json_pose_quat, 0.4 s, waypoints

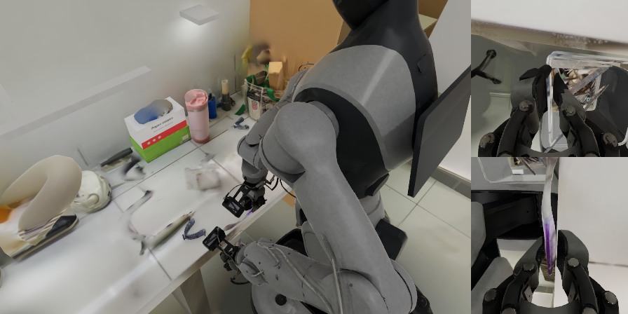R 140 189 43, -14 15 -98, 99 -2 -14, 14. L 98 338 -34, 55 -2 -83, 12 -99 11, 2. Camera -205 595 893, 49 -46 -74, -69 -72 0
{"right": {"position": [0.140, 0.189, 0.043], "rotation": [0.100, -0.714, -0.693, -0.003], "gripper": 0.014}, "left": {"position": [0.098, 0.338, -0.034], "rotation": [0.034, 0.954, 0.073, 0.287], "gripper": 0.002}}

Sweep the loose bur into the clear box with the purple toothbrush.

{"right": {"position": [0.139, 0.190, 0.045], "rotation": [0.101, -0.712, -0.695, -0.005], "gripper": 0.000}, "left": {"position": [0.098, 0.339, -0.034], "gripper": 0.000}}
